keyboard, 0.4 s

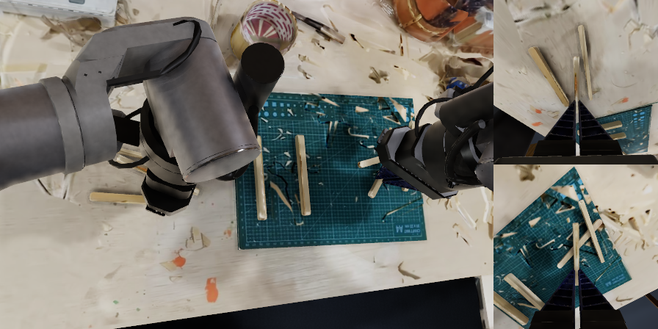R 447 678 160, 6 99 10, 87 -1 -49, 8. L 138 682 134, 11 99 -4, 34 0 94, 7. Camera 703, 32 92 22, 95 -33 0

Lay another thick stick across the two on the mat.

R> r25 x8 L> r21 x7
